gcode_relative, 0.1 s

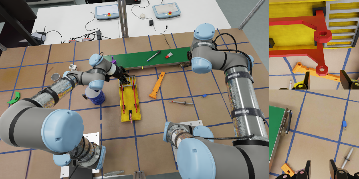R 406 -413 304, 7 -24 -97, -97 -26 -1, 35. L 450 -1 153, 0 -52 -85, 100 0 0, 53. Camera -36 -11 1019, 42 -3 -91, -11 -99 -2

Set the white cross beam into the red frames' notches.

T1 G91 G1 X0.0 Y0.0 Z0.0 A0.0 B0.0 C0.0 S33.8
T2 G91 G1 X21.3 Y24.7 Z3.2 A2.3 B2.0 C6.2 S54.2
